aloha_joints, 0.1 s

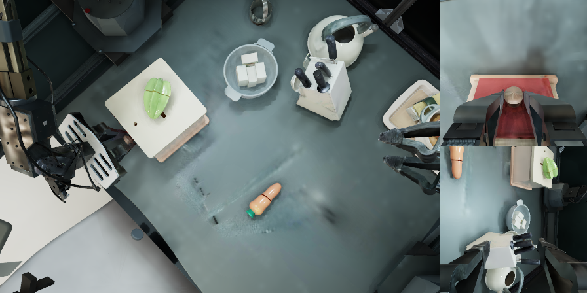R joints -38 -25 36 47 52 29, 90 -131 254, -18 74 -65, 2 67 75, 55. L joints -52 15 21 18 73 34, -196 222 61, 42 -5 -91, 9 100 -1, 24. Camera -123 10 713, 9 9 -99, 70 -72 0
[-0.901, 0.258, 0.374, 0.322, 1.267, 0.596, 0.39, -0.656, -0.434, 0.634, 0.817, 0.913, 0.501, 0.87]

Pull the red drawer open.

[-0.958, 0.342, 0.259, 0.293, 1.318, 0.554, 0.00, -0.656, -0.434, 0.634, 0.817, 0.913, 0.501, 0.88]
